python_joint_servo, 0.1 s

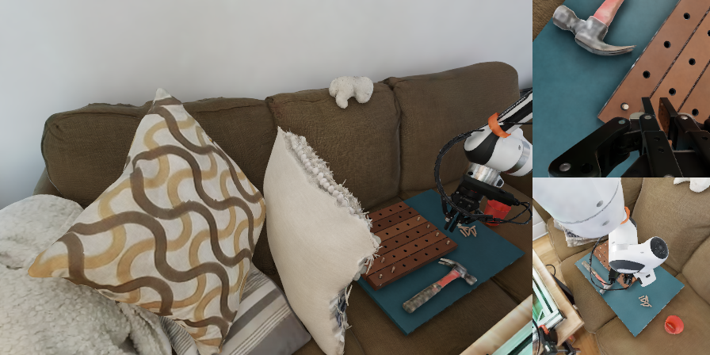R joints -50 55 18 -119 -2 150 17, 411 -161 136, -15 40 -90, 78 60 14, 13. Camera 1 733 880, 70 -37 -60, -43 -90 5
arm.servo_j([-0.866, 0.951, 0.319, -2.071, -0.042, 2.626, 0.293])
arm.gripper.move(0.013)

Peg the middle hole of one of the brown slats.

arm.servo_j([-0.845, 0.926, 0.268, -2.078, -0.122, 2.701, 0.228])
